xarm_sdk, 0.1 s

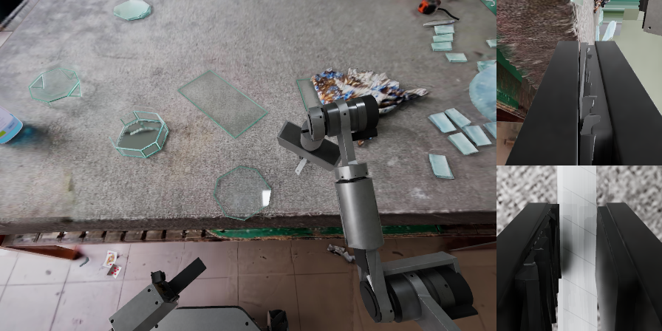R 568 -345 36, 35 -22 -91, -56 -83 -1, 13. L 287 -60 27, 66 -75 -10, 7 -7 99, 0. Camera 241 -165 580, 48 -2 -88, -2 -100 1
right.set_servo_cartesian([567.9, -345.0, 36.5, -179.3, -24.4, -34.5])
right.set_gripper_position(156)
left.set_servo_cartesian([287.2, -59.5, 26.6, 95.8, 0.1, 41.3])
left.set_gripper_position(0)

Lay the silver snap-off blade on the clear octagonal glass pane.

right.set_servo_cartesian([562.8, -345.1, 49.2, -179.3, -24.5, -34.2])
right.set_gripper_position(86)
left.set_servo_cartesian([287.3, -59.7, 26.6, 95.8, 0.2, 41.2])
